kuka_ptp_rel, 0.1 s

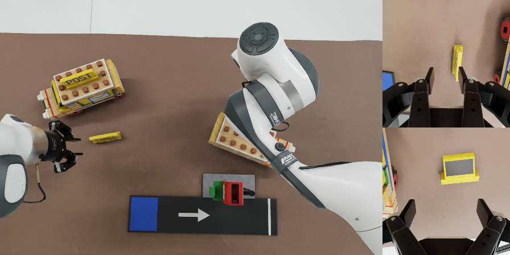R joints 5 36 22 -73 -30 97 -49, 668 -234 151, -2 -33 -94, 99 -16 4, 86. L joints 3 -7 -12 -133 -15 130 -97, 504 331 140, 5 -18 -98, 98 19 1, 40. Camera 450 10 878, 15 -2 -99, 0 -100 2

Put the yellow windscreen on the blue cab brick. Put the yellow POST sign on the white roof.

R: PTP_REL {A1 0.90, A2 1.84, A3 -0.78, A4 0.94, A5 -1.34, A6 0.19, A7 -0.44}
R: GRIP(86.3)
L: PTP_REL {A1 -0.12, A2 1.79, A3 -0.28, A4 0.48, A5 -0.41, A6 1.35, A7 0.13}
L: GRIP(40.5)
